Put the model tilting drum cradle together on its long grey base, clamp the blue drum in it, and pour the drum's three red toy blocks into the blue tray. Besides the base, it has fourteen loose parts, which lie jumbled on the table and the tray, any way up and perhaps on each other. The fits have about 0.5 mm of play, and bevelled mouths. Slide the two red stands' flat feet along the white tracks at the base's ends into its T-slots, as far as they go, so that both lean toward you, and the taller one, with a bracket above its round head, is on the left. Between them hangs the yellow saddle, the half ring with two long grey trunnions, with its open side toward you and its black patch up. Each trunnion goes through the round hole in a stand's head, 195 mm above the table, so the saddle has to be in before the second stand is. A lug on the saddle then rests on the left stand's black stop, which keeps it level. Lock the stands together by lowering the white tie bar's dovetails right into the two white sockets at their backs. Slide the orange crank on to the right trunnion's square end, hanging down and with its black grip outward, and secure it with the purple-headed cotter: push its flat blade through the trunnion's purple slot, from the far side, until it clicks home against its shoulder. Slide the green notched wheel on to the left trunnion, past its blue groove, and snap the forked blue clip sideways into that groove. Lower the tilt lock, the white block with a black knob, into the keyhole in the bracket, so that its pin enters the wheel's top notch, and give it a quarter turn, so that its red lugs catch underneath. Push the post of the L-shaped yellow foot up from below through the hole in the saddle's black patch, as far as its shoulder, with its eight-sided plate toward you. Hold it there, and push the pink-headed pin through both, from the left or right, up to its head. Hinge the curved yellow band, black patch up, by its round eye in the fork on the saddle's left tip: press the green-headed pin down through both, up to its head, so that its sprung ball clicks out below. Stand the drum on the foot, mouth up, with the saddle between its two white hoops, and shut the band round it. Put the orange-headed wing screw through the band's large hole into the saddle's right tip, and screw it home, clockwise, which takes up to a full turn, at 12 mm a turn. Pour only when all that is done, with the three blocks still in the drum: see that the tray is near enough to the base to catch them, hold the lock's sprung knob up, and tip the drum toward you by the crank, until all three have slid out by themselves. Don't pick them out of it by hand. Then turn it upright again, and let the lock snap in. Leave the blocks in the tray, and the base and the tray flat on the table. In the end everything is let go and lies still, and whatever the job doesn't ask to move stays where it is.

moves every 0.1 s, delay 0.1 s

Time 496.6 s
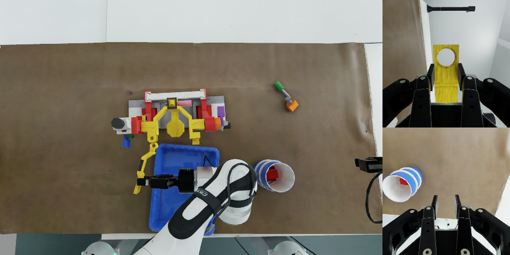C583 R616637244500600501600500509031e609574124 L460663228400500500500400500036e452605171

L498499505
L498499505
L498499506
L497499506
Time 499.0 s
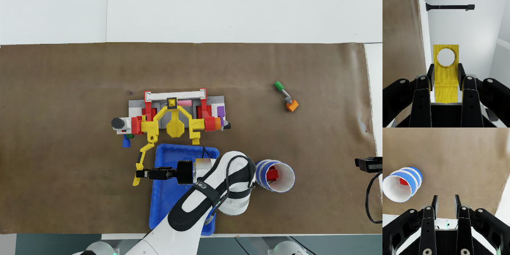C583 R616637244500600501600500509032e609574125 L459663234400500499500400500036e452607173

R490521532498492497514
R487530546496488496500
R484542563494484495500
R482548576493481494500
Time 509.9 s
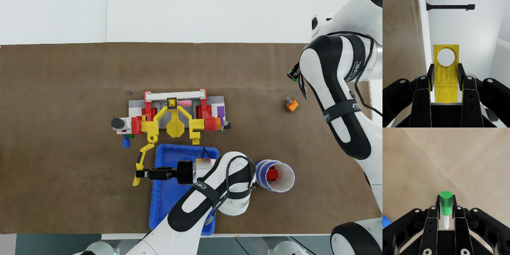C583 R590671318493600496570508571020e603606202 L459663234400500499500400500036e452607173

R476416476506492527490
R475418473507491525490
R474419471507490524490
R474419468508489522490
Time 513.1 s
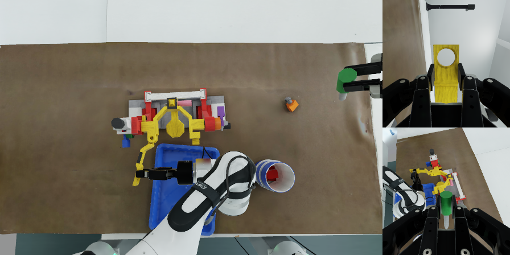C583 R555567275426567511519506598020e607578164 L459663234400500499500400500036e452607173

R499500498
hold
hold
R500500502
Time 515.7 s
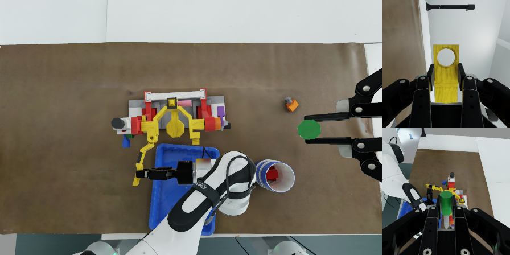C583 R530551254420560501496493600020e602576156 L459663234400500499500400500036e452607173

R424520461505483502490
R423529467504483502490
R426541475501483502490
R427549481500483502490
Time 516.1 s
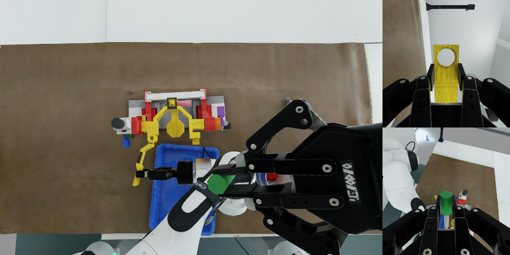C583 R506555242420558488477488597020e599576154 L459663234400500499500400500036e452607173

R432559492498484503490
R435566501496484504490
R442573510494485505490
R447576516493486505490
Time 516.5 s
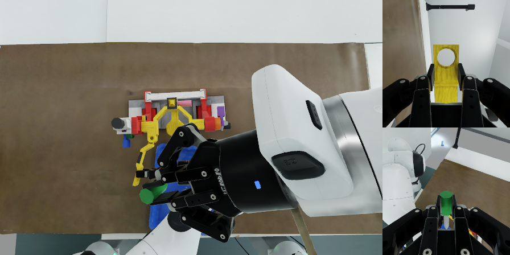C583 R486570237421555473462489592020e595577159 L459663234400500499500400500036e452607173

R455578521491488507490
R460579524490489508490
R468578528489490510490
R474577530488492512490
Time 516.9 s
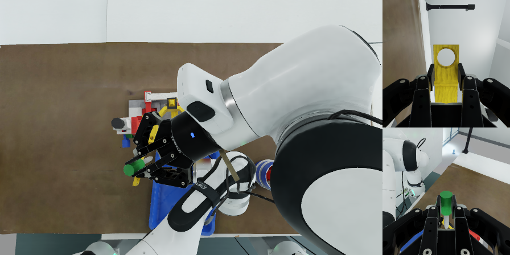C583 R474594244421546459451494587020e592584173 L459663234400500499500400500036e452607173

R481571530488494513490
R486565529488496513490
R491555525490497511490
R495546522492498510490
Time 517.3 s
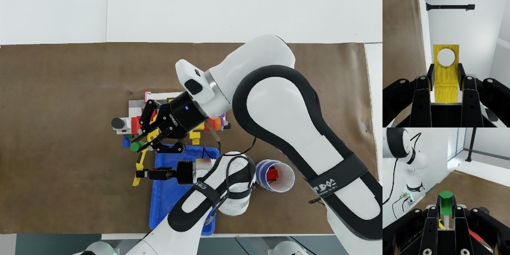C583 R470616254419531450447499585020e591593188 L459663234400500499500400500036e452607173

R497536516494498508490
R497529511495499507490
R496523505497498505490
R495520501498498503490
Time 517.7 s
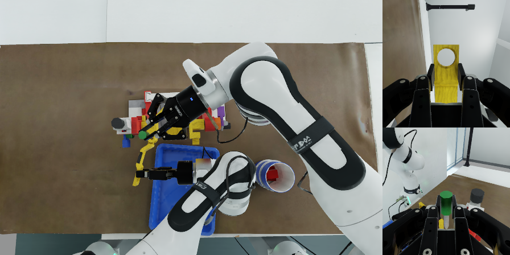C583 R471629261417521448447501585020e591600195 L459663234400500499500400500036e452607173

R494516498499498502490
R494512496499498502490
R494510496
R494510496
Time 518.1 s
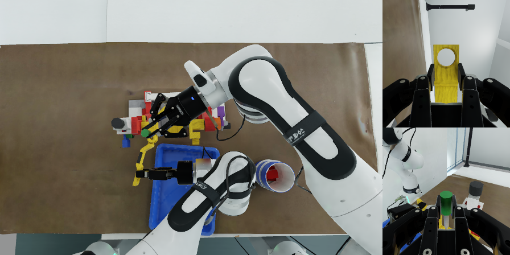C583 R471633262417519448447500585020e591602197 L459663234400500499500400500036e452607173

R494509495
R494508495
R494506495
R494506495
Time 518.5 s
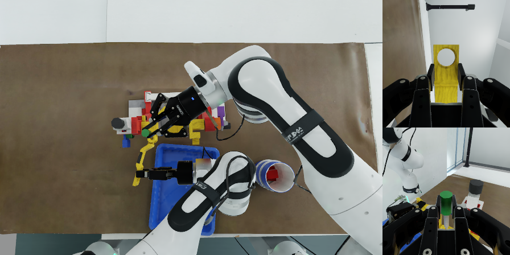C583 R471634263417518448447500585020e591603198 L459663234400500499500400500036e452607173

R494505495
R494505495
R495504496
R496503497
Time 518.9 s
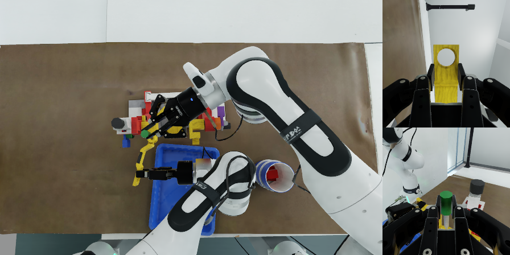C583 R471635262417518447446500584020e591603198 L459663234400500499500400500036e452607173

R498501498
hold
hold
hold
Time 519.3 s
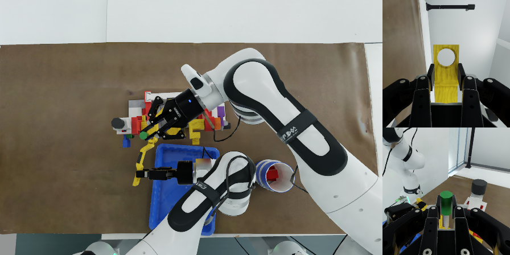C583 R470635261417517446446500584020e590604198 L459663234400500499500400500036e452607173

hold
R501502501
R502505501
R502506500
R502506500
R502506500
R502506500
R502505500
R501505500
R501504499
R500502499
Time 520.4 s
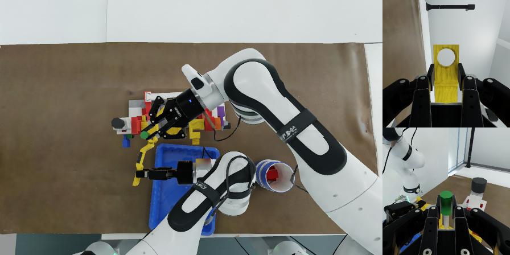C583 R470636261417517447446500584020e591604198 L459663234400500499500400500036e452607173

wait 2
R500501500
R499502499
R499503499
R499504499501500499490
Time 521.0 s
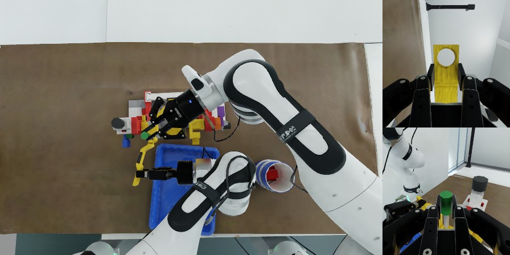C583 R470637261417517446446500584020e591604198 L459663234400500499500400500036e452607173

R499505499
R499505499501500498490
R499506499
R499506499
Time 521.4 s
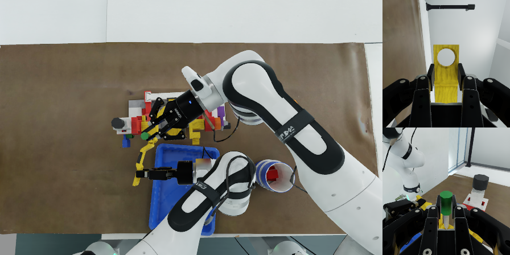C583 R470638261417518447446500584020e591604198 L459663234400500499500400500036e452607173

R499507500
R499508500
R499509500
R500510500
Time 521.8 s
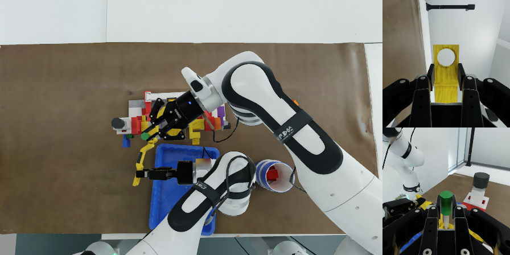C583 R470639261417518447446501584020e590604198 L459663234400500499500400500036e452607173

R500512500501500498490
R500513500
R500512500
R500512500500499498490
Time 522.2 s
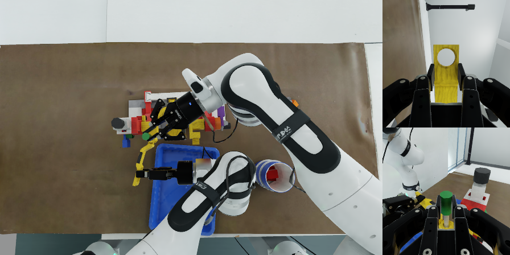C583 R470642261417518447446501584020e590604198 L459663234400500499500400500036e452607173

R500513500
R500515500
R500517500
R500519500
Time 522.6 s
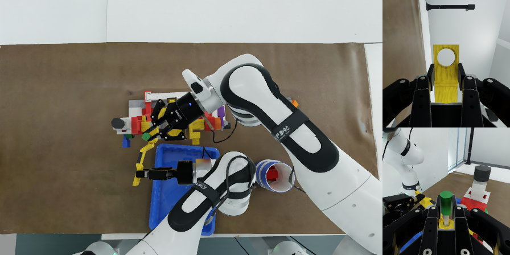C583 R470643261417518447446501584020e590604199 L459663234400500499500400500036e452607173

R500517500
R500516500
R500513500
R500511499
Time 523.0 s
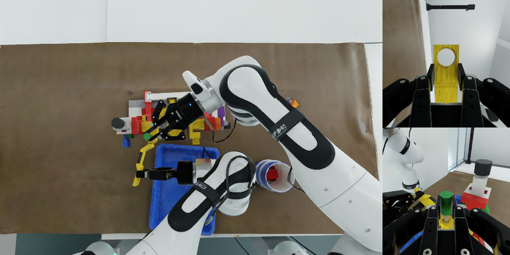C583 R470646261417518447446502584020e590605199 L459663233400500499500400500036e452607173

R500509499
R500508499
R500507499
R500507499
R500507499
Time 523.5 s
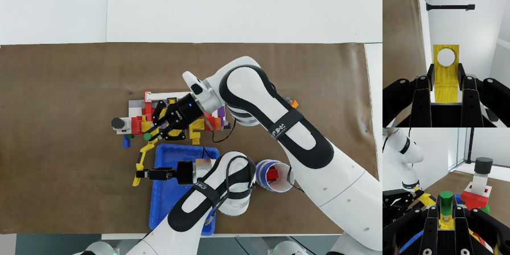C583 R470646261417518447446502584020e590606200 L459663233400500499500400500036e452607173

R500506499
R500504500
R501502500
hold
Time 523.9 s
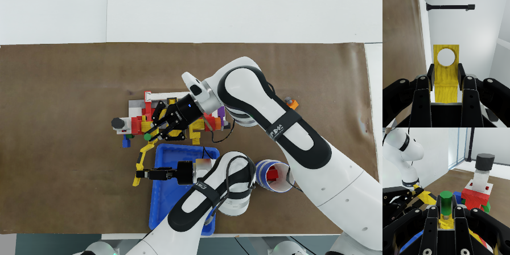C583 R470648261418519447446502584020e590606200 L459663233400500499500400500036e452607173

hold
L500499500500500499523
L500499500500500499523
L500499500500500499522
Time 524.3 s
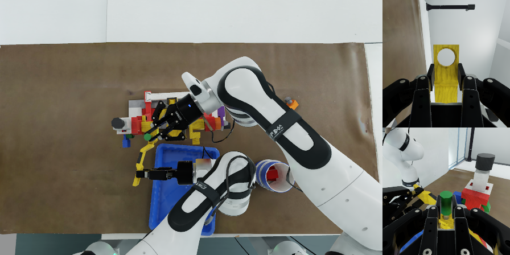C583 R470648261418520447446502584020e590606200 L459663233400500499500400500040e452607173

L500499500500500499515
L499500500
hold
hold
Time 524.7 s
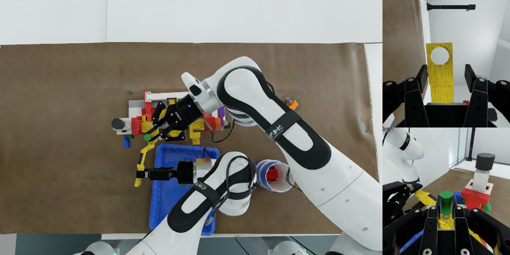C583 R470648261418520446445501584020e590606200 L459662234400501499499400500059e452607173

L499502500
L499502500
L499502500
L499502500
L499502500
L499502499
L499502499
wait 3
R500502498505500500490
R500504497509500500490
R500506497508501501490
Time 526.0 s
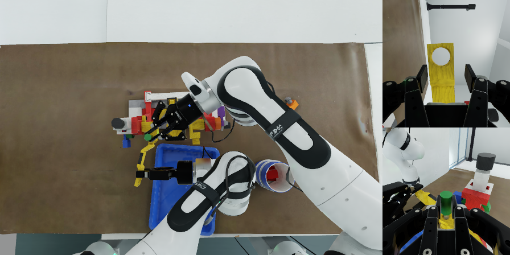C583 R470648261418520446445501584020e590606200 L459663234400501499499400500059e452607173

R501508499506501501490
R502510499505502501490
R503511499505502502490
R503511498505502502490
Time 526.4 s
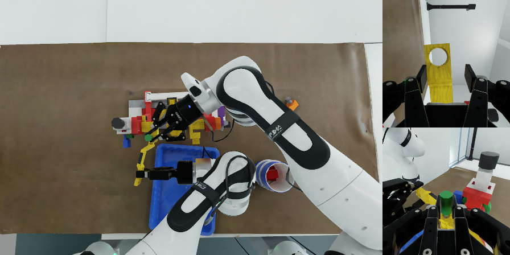C583 R470649260419521446444498583020e590606200 L459663234400501499499400500059e452607173

R503513498505502502490
R503514497505502501490
R502514497505502500490
R501516497504502499490
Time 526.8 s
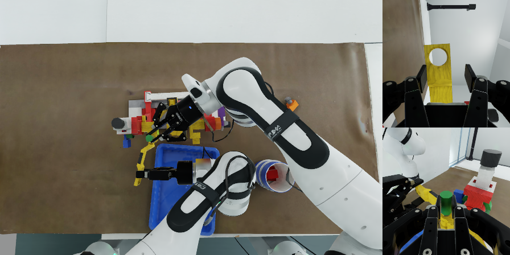C583 R470651260419521446444496583020e590606200 L459663234400501499499400500059e452607173

R500518497504503497490
R500520498503503497490
R499523499502503496490
R500525500501503496490
R500527501500503496490
R501529501500503497490
R502532501500503497490
R502534500501503497490
R503536500501503497490
R503536500501503497490
R503536500501503497490
R503536500501503497490
R503536500501503497490
R503536500501503497490
R503536500501503497490
R503536500501503497490
R503536500501503497490
R502531501501503497490
R501527501502503497490
R501524501502503497490
R500520501502503498490
R500519501502503498490
R499515501502503498490
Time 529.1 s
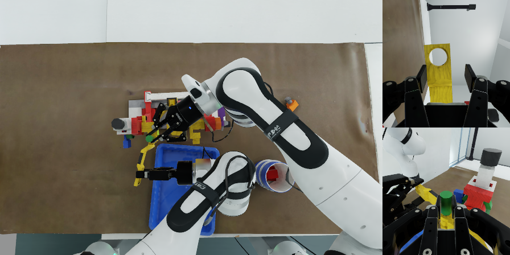C583 R470651260419521446444496583020e590606200 L459663234400501499499400500059e452607173

R499511501503503498490
R498503500502502499490
R497498500503502499490
R497498500503502499490
R498500501502502500490
R499502502500502500490
R501503501501502501490
R502505501501502502490
R503507500502502503490
R503509498504502503490
R503511497505502502490
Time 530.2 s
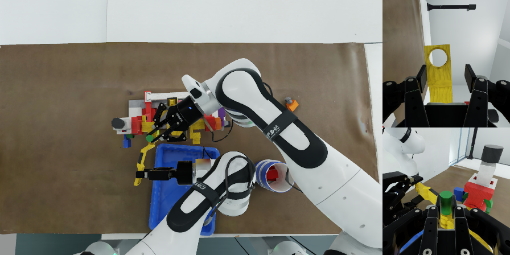C583 R470652260419522446444496583020e590606200 L459663233400501499499400500059e452607173

R502513496505502501490
R500515497504503499490
R499516497504503497490
R498518498503503496490
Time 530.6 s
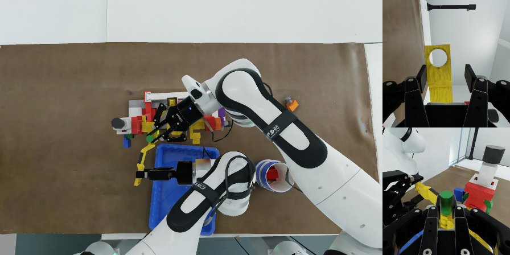C583 R471652260419522446444494583020e590606200 L459663233400501499499400500059e452607173

R498520499501503495490
R498522501500503495490
R498523502499503495490
R500525502499503496490
R501527502499503498490
R502529501500503498490
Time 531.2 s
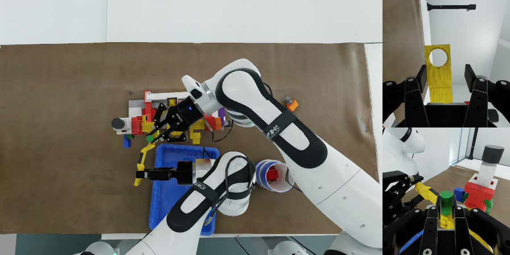C583 R470652260419522446444495583020e590606200 L459663233400501499499400500059e452607173

R502531500501503498490
R502531500501503498490
R502531500501503498490
R502531500501503498490
R502531500501503498490
R502531500501503498490
R502531500501503498490
R502531500501503498490
R502531500501503498490
R501515501500502499514
R500499501500500500514
R500499501500500500514
R499497501500501500507
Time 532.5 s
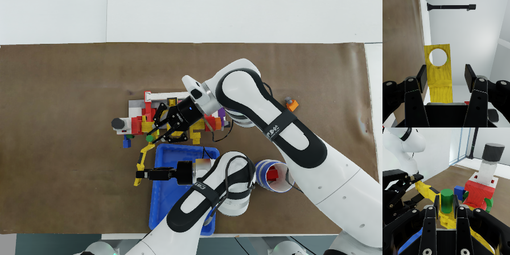C583 R471653261419523446444495583030e590606200 L459663233400501499499400500059e452607173

R497493499
R496492498
R496491498
R496491498
R496492497
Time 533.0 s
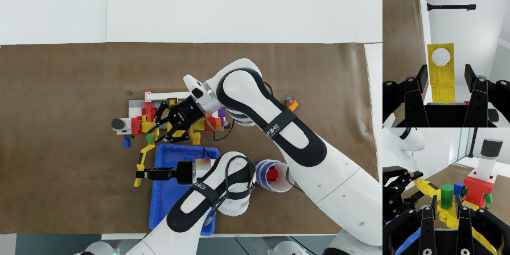C583 R472654261419523446444496583034e590607201 L459663233400501499499400500059e452607173

R496493497
R496494497
R498496498
R499497499
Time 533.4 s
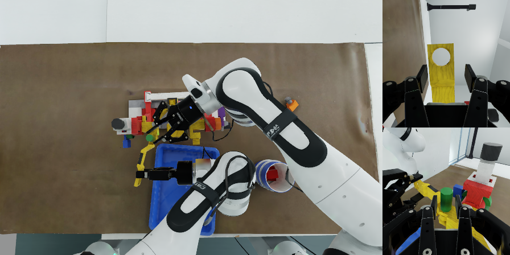C583 R471653261419523446444495583034e590607200 L459663233400501499499400500059e452607173

R499498499
hold
hold
hold
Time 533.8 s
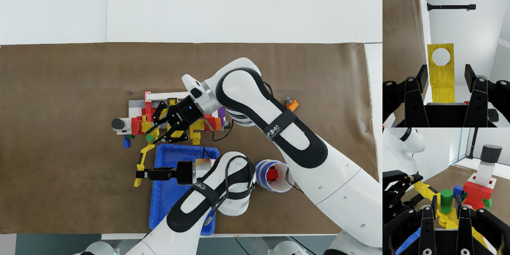C583 R471652261419523446444495583034e590607200 L459663233400501499499400500059e452607173

hold
hold
hold
R501502499
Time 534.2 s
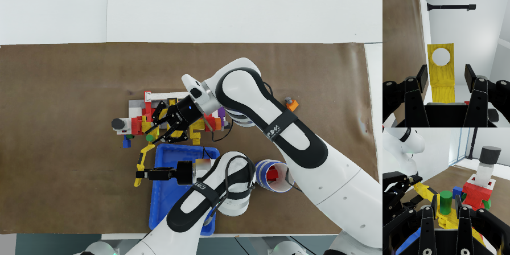C583 R470652261419522446444495583034e590606200 L459663233400501499499400500059e452607173

R501502499
hold
hold
hold
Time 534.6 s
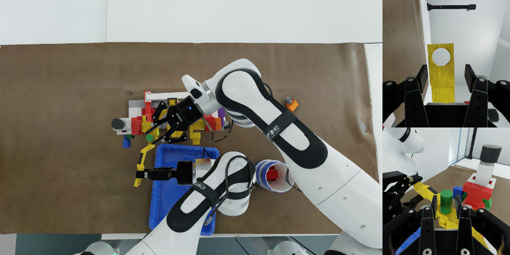C583 R470652261418522447445496583034e590606200 L459663233400501499499400500059e452607173

hold
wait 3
L509500500
L517500500
L527497500502500500500
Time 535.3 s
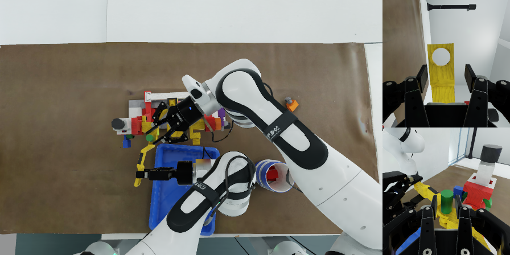C583 R471652260418523447445496583034e590606200 L459663233400501499499400500059e452607173

L536496499503500501500
L533489497509500500500
L528482496514499499500
L514470495521499497500
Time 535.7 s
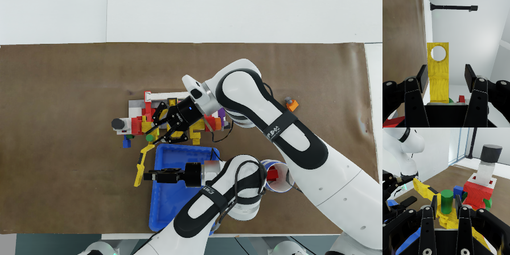C583 R471652260418523447445496583034e590606200 L466660232400504499496400495059e454609172

L503461494527498495500
L491453493531497493500
L483447490533497492500
L474444485536495490500
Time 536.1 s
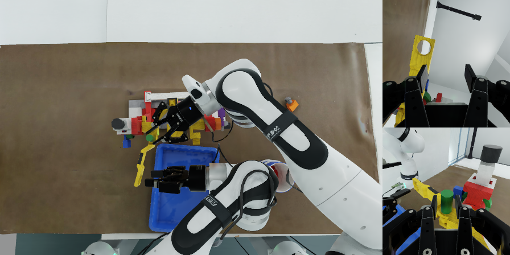C583 R471652260418523447445495583034e590606200 L468650231400510499491406468059e453605169

L468443481538495489500
L461445481540493488500
L456447482541493487500
L450451485542491485500
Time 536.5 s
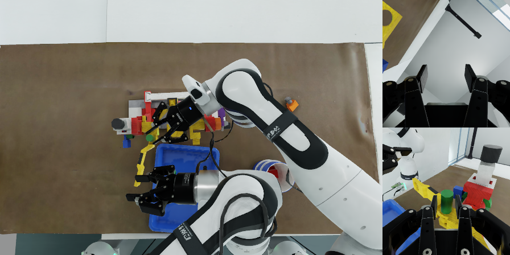C583 R471652260418523447445495583034e590606200 L460631227402521498486428432059e442593162

L446454486543489484500
L441460487543487482500
L438464487543485482500
L436472488541483481500
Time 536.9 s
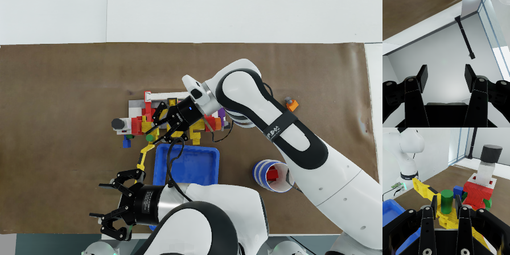C583 R471652260418523447445495583034e590606200 L446615223407536498489468406059e425581152

L434478488540481480500
L433486490539479479500
L432492492538477478500
L433501494536476477500
